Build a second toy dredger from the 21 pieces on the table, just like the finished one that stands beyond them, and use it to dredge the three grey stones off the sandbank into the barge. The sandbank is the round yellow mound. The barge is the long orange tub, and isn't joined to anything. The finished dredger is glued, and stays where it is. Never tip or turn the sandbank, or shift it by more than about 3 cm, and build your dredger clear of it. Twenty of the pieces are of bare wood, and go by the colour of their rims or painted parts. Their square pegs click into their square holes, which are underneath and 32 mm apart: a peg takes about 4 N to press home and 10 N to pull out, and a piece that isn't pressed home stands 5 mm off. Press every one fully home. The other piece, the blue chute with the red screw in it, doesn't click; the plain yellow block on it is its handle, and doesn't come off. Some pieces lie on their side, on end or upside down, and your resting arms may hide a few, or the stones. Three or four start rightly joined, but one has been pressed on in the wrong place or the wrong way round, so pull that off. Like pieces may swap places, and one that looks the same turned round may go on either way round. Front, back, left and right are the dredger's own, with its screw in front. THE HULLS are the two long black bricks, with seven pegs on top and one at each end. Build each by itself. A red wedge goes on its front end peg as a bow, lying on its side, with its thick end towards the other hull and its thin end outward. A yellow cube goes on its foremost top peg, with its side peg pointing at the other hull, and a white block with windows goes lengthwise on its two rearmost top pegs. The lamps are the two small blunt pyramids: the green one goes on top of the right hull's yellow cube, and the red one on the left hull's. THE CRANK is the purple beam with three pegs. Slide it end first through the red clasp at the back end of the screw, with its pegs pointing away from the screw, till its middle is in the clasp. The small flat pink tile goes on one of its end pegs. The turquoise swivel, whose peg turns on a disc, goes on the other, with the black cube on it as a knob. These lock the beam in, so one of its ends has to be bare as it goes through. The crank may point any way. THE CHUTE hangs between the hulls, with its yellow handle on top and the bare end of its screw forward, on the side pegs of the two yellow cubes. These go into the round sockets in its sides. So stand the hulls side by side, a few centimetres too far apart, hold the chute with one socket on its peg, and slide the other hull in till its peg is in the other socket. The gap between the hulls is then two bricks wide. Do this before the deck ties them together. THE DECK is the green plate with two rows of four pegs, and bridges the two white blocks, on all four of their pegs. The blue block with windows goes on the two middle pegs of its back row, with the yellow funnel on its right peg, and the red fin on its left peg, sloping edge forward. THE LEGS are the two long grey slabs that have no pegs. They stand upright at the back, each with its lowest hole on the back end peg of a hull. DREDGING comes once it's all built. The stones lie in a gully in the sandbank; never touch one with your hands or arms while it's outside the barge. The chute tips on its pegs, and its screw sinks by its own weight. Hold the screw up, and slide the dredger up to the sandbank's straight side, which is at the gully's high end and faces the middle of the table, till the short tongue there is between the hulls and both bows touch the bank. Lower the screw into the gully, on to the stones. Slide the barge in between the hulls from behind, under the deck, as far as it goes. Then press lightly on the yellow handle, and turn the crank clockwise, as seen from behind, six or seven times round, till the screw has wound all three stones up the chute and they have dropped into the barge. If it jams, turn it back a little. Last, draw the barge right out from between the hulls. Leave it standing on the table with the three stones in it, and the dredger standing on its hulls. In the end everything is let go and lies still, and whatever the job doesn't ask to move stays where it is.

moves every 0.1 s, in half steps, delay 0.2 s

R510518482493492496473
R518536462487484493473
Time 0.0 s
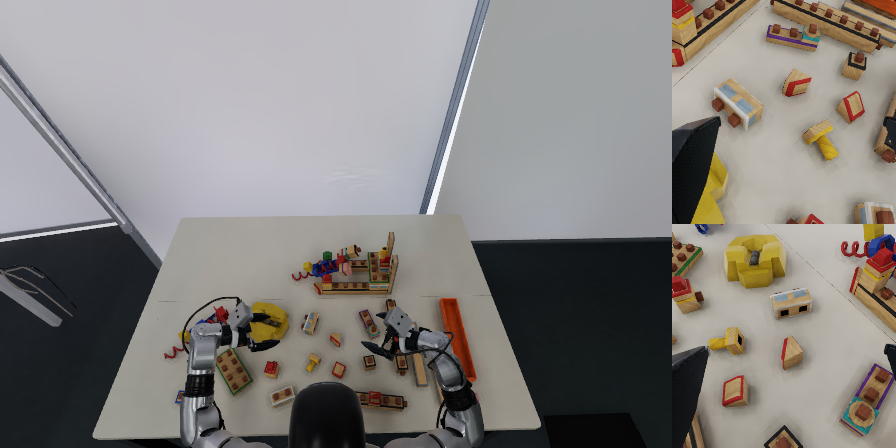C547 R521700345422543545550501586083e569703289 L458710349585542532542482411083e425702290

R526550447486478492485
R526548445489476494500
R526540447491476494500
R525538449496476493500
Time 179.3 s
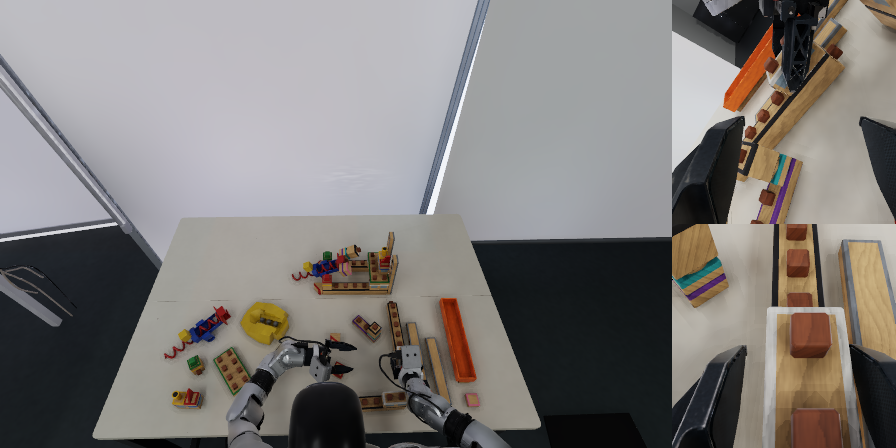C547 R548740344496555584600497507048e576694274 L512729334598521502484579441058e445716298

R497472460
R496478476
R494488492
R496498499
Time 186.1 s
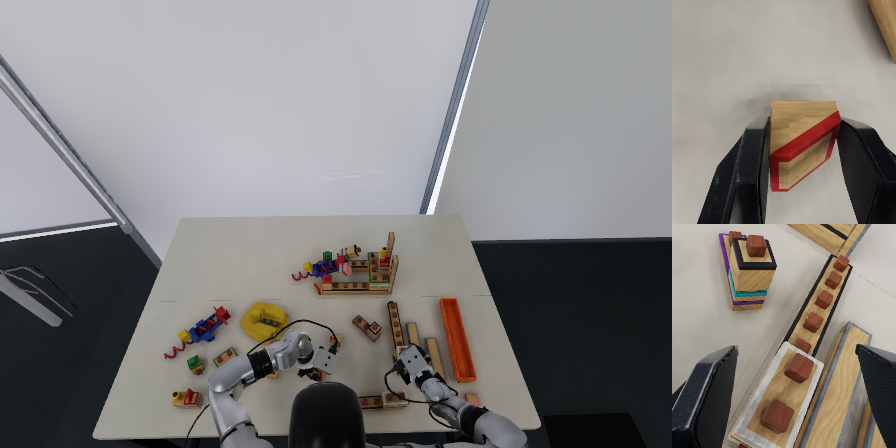C547 R546726341471548583583469547055e575673275 L490747329536592486460502409031e438693307

R413528426470426479500 L484460459487470419490
R427536411464430473500 L493462456489466422490
R450538406460436469500 L505474452492466431490
R461538406459440465500 L515482453494466438490
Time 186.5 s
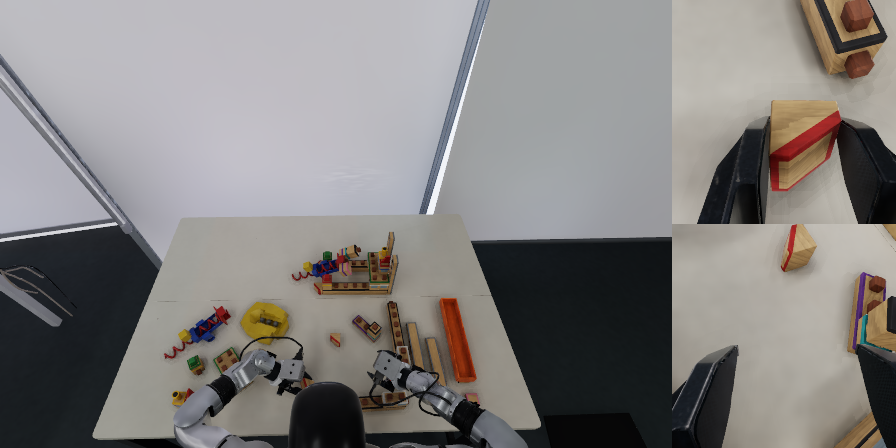C547 R523728331439562550544474586055e576682276 L482744320577562487482502402031e423698289

R478540417462450465500 L521496464495472451490
R487540428466458466500 L520504477495476462490
R493542448473470471500 L513508493498486476490
R490540465479478476500 L504512499500492489490
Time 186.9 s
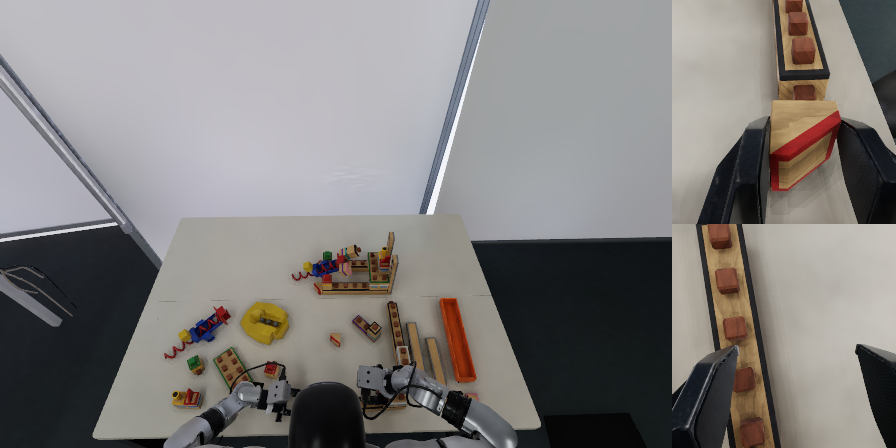C547 R514733318440579513507489599055e575687283 L483745310594534500501500400031e420704278

R497528480487488485500 L499512501
R503514491494496492500 L499512496
L499510496
R499496501 L501508496
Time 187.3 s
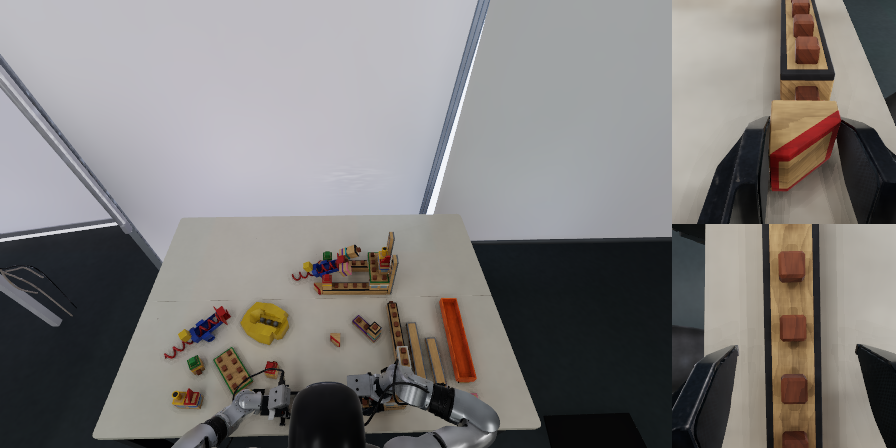C547 R512739312450586496494501600055e572693290 L484747311596527505505500400031e422708277

R497496503 L500508494
R496496501 L500508494494498500490
R496496501 L499508493493498501490
R496496501 L497508494493498501490
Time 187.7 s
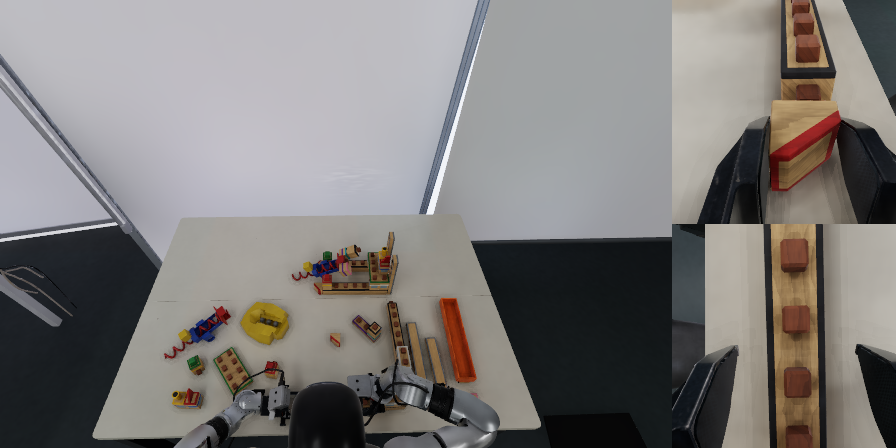C547 R513740312451587496494501600055e572693290 L484747311597526505505502400031e423709277

R496496501 L499508493493498501490
L499508493493498501490
L499508496493498501490
L499506496
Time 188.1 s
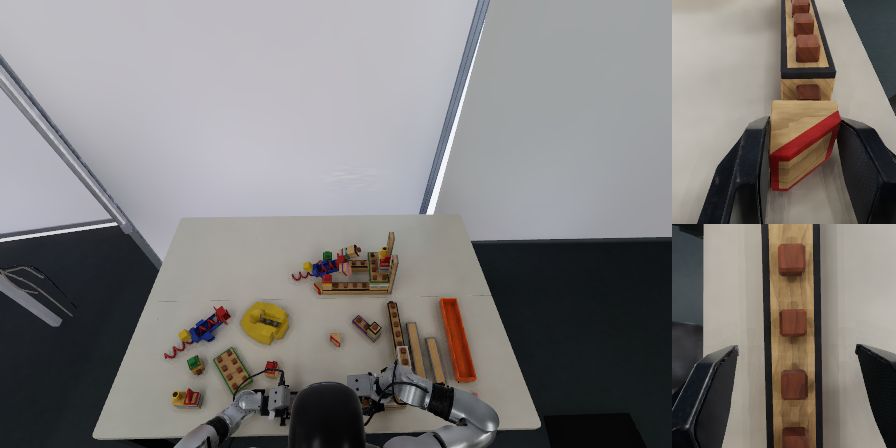C547 R513740312451587496494501600055e572693290 L485747311597525506505502400031e423709277

L499506496
L499506496e501506490
L499506496e501506490
L499506496
L499506496
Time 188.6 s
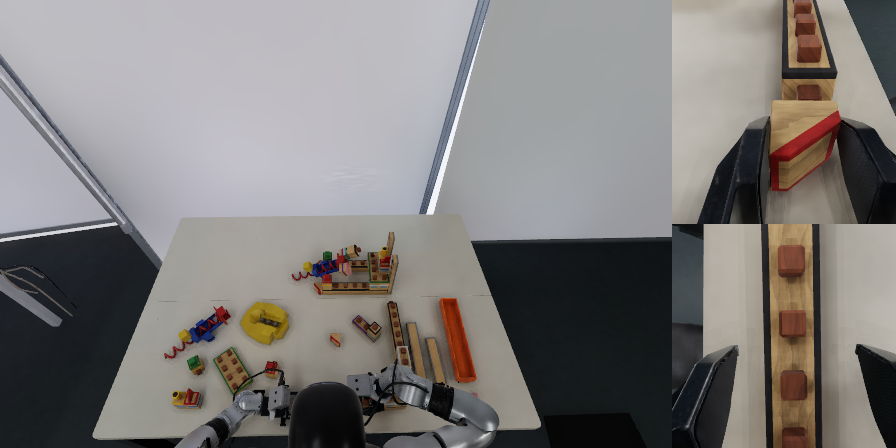C547 R513739312451587496494501600055e572693290 L485747311597525506506501400031e423709276

L499506496
L499506496
L499506496
L499506496
R494518497 L499506496
R489532494500498500500 L499506496
R490536493 L499506496
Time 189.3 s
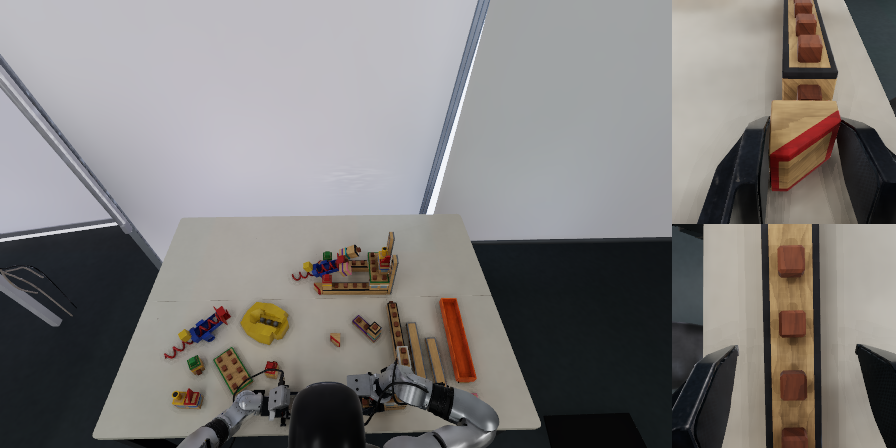C547 R512739312451587496493501600055e572693290 L485747311597525506506501400031e423710276

R494534497 L499506496
R494530497 L499506496
R494528497 L499506496
R494524497 L499506496
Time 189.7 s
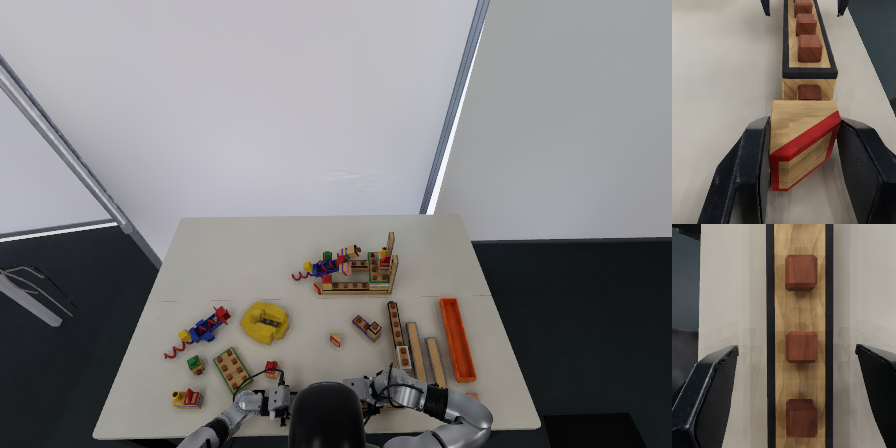C547 R510744311450587495492501600055e570697291 L485747311597525506506501400031e423710276

R497518497 L499506496
R499518496 L499506496
R499518499 L499506496
R496520496 L499506496
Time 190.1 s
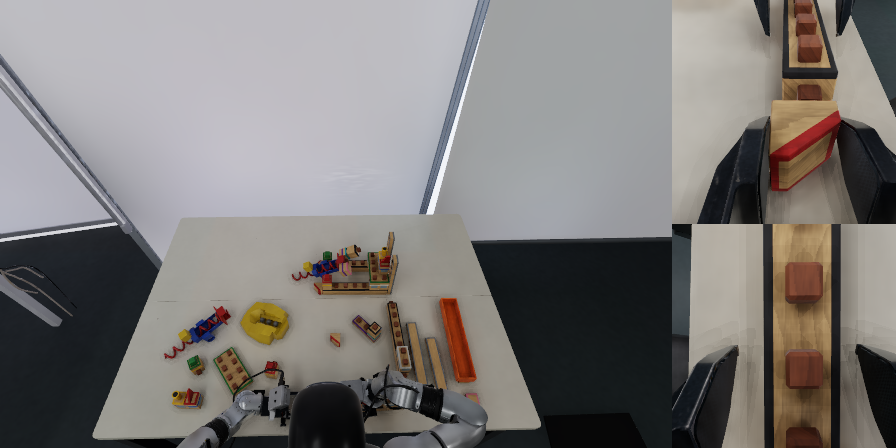C547 R508747311450587496492501600055e569699292 L485747311597525506506501400031e423710276

R499516496 L499506496
R501510496 L499506496
R503508497 L499506496
R501506496499500499463 L499506496
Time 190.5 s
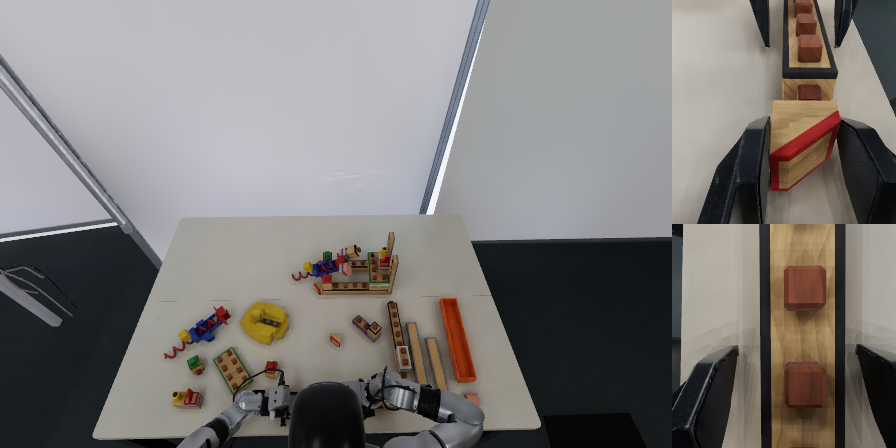C547 R507749311450587496492500600055e568701292 L485747311597525506506501400031e423710276

R501506496499500499464 L499506496
R501504496499500499477 L499506496
R503504497499500499489 L499506496
R501504496500500500489 L499506496
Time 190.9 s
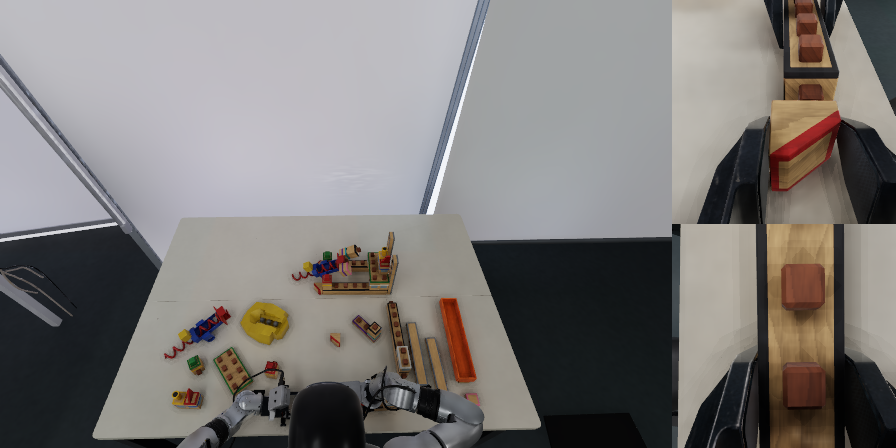C547 R507750311451587496492500600031e568701292 L485747311597525506506501400031e423710276

R501504496500500500489 L499506496
R501504496 L499506496
R503504497 L499506496
R503504497 L499506496
R501504496 L499506496
